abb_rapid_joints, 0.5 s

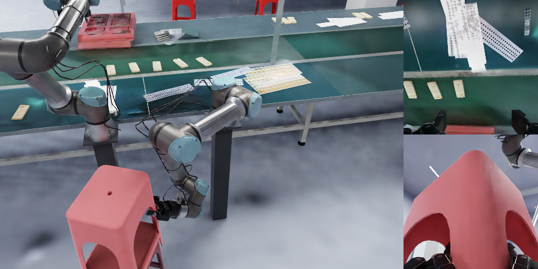R joints -145 0 107 -143 104 -9, -386 126 -132, -25 79 56, 95 32 -2, 68. L joints 73 -126 111 -104 -82 -15, 377 362 429, 48 -1 -88, 1 100 0, 87. Camera -1386 65 1016, 78 -15 -61, -19 -98 0
T_ROB_R: MoveAbsJ [-144.9,0.4,107.4,-143.2,103.7,-8.6], vmax, fine, tool0;
T_ROB_R: g_MoveTo 68.1;
T_ROB_L: MoveAbsJ [72.6,-125.8,111.4,-103.6,-82.4,-14.6], vmax, fine, tool0;
T_ROB_L: g_MoveTo 87.0;

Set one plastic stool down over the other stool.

T_ROB_R: MoveAbsJ [-144.9,1.8,106.3,-143.3,103.7,-8.5], vmax, fine, tool0;
T_ROB_R: g_MoveTo 26.4;
